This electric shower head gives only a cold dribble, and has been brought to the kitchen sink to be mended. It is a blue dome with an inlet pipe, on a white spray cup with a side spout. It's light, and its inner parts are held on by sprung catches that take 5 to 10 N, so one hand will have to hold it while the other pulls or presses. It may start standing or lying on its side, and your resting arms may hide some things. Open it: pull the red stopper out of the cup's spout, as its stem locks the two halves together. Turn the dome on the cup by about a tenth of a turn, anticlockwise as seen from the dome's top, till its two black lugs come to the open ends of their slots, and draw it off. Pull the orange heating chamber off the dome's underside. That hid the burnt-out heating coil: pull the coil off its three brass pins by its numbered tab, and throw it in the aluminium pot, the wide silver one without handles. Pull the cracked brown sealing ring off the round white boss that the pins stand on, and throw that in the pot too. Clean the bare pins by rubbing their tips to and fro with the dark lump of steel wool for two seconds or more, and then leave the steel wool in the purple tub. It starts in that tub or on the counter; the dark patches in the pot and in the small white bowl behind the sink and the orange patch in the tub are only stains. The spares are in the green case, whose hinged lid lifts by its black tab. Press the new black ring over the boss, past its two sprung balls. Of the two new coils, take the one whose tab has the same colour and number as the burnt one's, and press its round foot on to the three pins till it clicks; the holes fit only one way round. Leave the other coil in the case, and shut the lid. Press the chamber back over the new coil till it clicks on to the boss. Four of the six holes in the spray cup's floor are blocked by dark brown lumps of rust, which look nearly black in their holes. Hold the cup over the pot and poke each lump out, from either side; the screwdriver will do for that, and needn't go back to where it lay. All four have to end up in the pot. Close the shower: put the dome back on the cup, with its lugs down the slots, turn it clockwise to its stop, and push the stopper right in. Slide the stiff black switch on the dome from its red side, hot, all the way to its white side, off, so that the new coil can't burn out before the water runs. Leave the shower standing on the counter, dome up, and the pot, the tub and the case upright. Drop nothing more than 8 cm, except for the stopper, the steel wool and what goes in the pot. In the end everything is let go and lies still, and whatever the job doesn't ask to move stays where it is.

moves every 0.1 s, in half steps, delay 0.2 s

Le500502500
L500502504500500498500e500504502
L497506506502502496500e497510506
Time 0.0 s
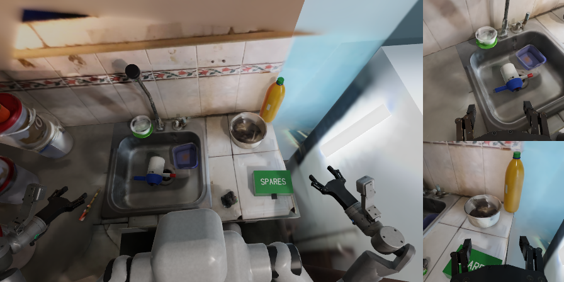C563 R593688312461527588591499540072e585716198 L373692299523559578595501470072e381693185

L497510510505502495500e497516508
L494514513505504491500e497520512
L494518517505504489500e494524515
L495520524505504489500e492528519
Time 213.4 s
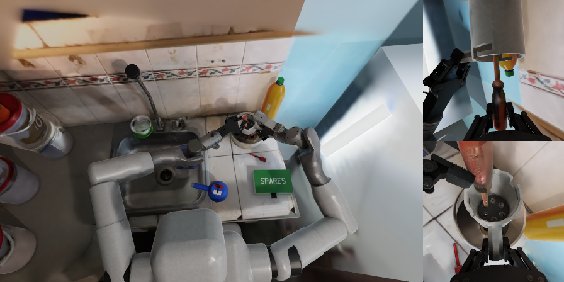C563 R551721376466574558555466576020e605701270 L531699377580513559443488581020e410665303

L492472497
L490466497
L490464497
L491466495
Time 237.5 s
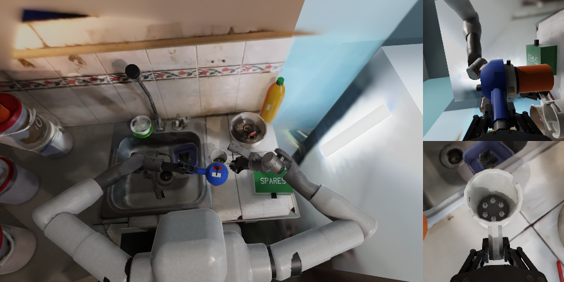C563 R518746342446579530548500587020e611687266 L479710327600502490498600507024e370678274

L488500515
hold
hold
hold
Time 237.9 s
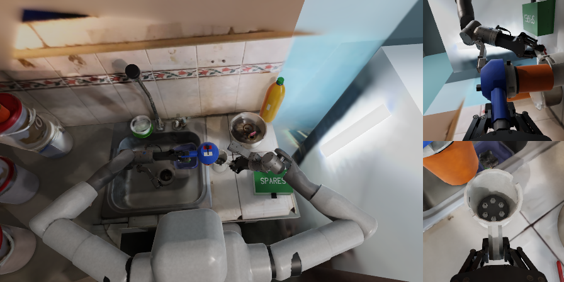C563 R518746342446579530548500587020e611687266 L472709340600503507497599512024e368681270

hold
L515502512494498497490e508500515
L546508536485496494490e528494548
L570518551481496494490e548488572
L562520540484498498490e545488562
L528512517494500501490e521492527
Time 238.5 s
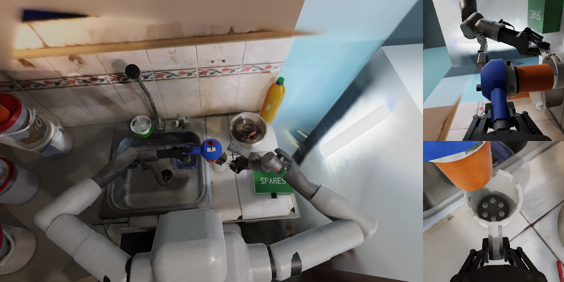C563 R518746342446579530548500587020e611687266 L478709345600500509500600505024e371680275

L505504505
hold
hold
hold
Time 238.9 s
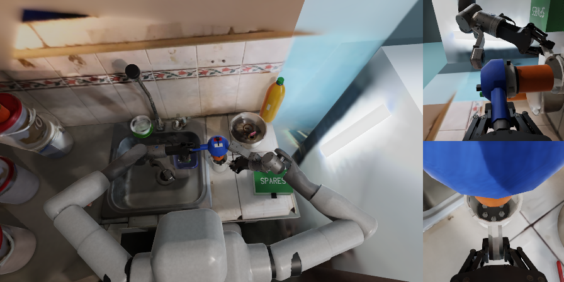C563 R518746342446579530548500587020e611687266 L483711349600500510500600500024e375679282

L502512498
L504524497
L506532497498498502490
L504534497
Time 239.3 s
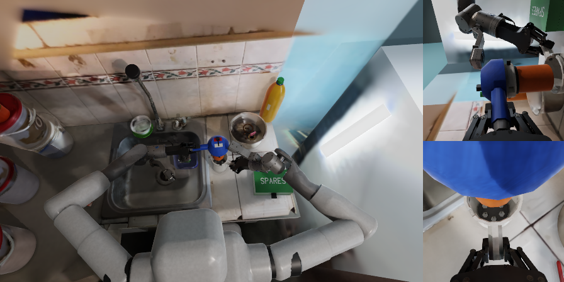C563 R518746342446579530548500587020e611687266 L483712349600500510500600501024e376680282

L505532495
L507530495
L504530497
L502532498
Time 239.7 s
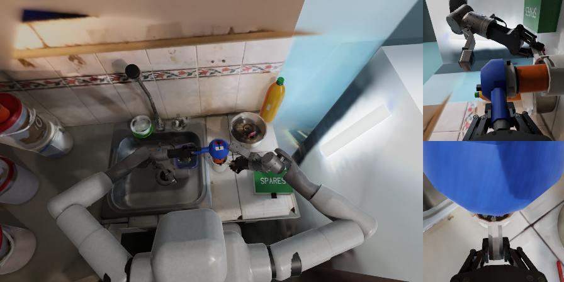C563 R518746342446579530548500587020e611687266 L484718348599501511499600500024e376682283

L500534498
L500532498
L500528498
L500526498
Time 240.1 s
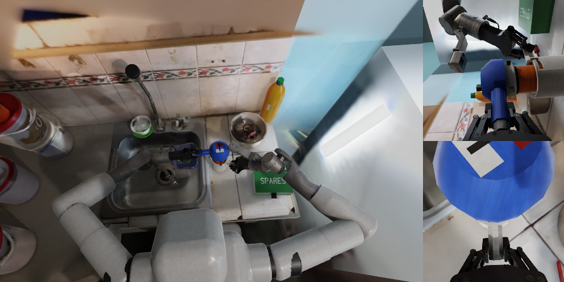C563 R518746342446579530548500587020e611687266 L485724348599500511499600500024e378684284

L500522498
L500522498
L502520500
L502520500
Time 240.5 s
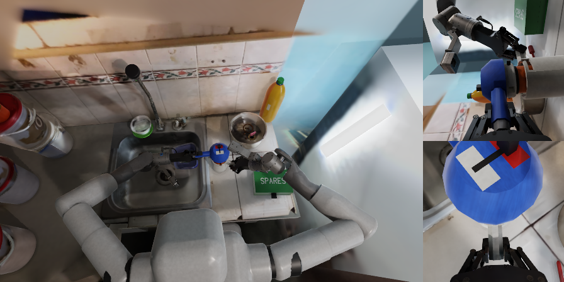C563 R518746342446579530548500587020e611687266 L485728348599500511499600500024e379687285

L500518498
L500516498
L500514498
L500512498
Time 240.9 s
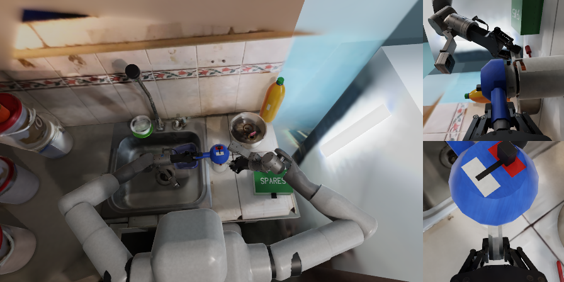C563 R518746342446579530548500587020e611687266 L485732348599501511499600500024e380688285

L500512498
L500512500
L500510500
L500510498
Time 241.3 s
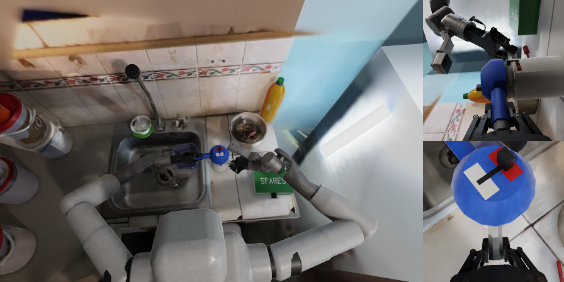C563 R518746342446579530548500587020e611687266 L485733348599500511500600500024e380689286

L500512498
L500512500
L500510500
L500510498
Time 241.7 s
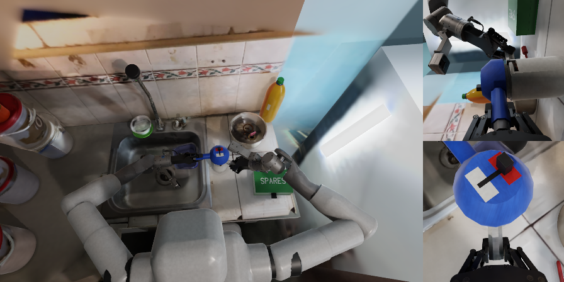C563 R518746342446579530548500587020e611687266 L485735348599500511500600500024e381690286

L500510498
L500510498
L500510498
L500510500
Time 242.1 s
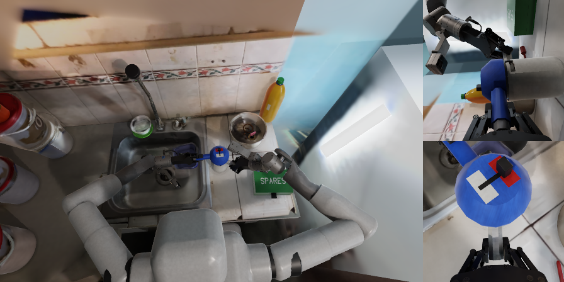C563 R518746342446579530548500587020e611687266 L485736348599501511499600500024e381691286

L500506500
hold
hold
hold
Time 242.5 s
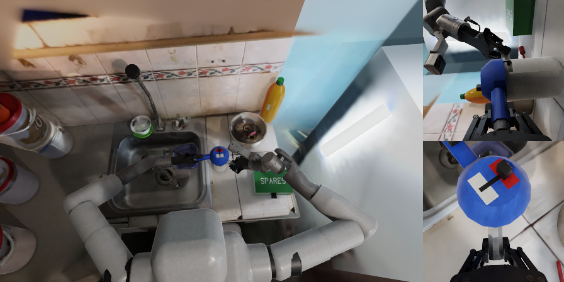C563 R518746342446579530548500587020e611687267 L485737348599500511500600500024e382691287

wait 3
R503500508500484500490
R508500517500468500490
R508500521500464500490
R505500523500464500490
R503500525498464500490
R503500525498464500490
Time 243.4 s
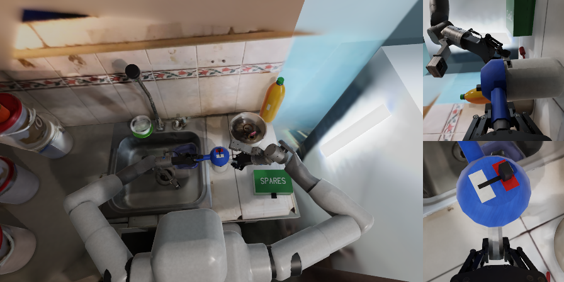C563 R520746345441579517528500596020e609687271 L485737347599500510500600500024e382691287

R501500524500466502490
R499500522500466502490
R498500520500472500490
R496498518500476500490
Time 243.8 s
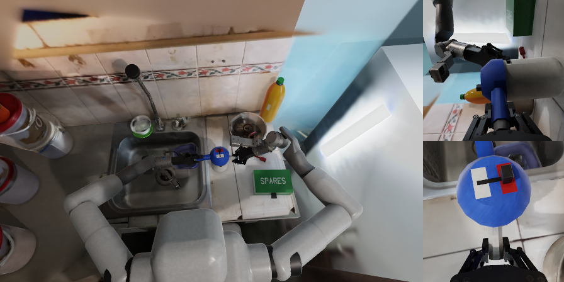C563 R521747349438578501502500600020e603689280 L485737348599500510500600500024e382691287

R497500512500484500490
R497500508498490500490e485480522
Re492478513
hold
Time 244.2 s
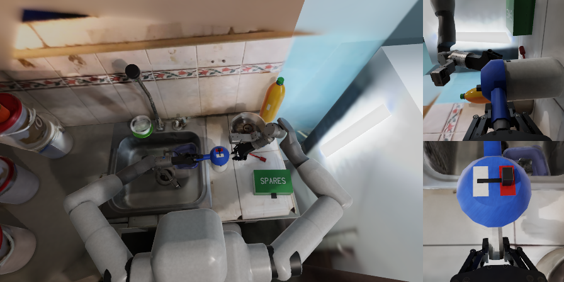C563 R520747352438578491487501599020e598689287 L485737348599500511500600500024e382691287

R500500500500498500514
R500500500500498500514
R500500500500500500512
hold
